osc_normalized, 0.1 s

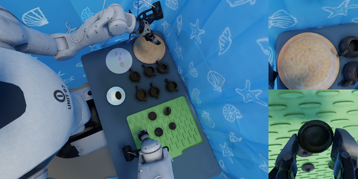R 303 -249 76, -6 14 -99, 0 99 14, 52. L 562 243 212, 81 -13 -57, -14 -99 2, 120. Camera 297 -106 821, 7 17 -98, 94 -35 1

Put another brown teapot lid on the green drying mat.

[0.014, -0.038, -0.056, -0.010, -0.017, -0.013, 0.81, 0.000, 0.000, 0.000, 0.000, 0.000, 0.000, -1.00]
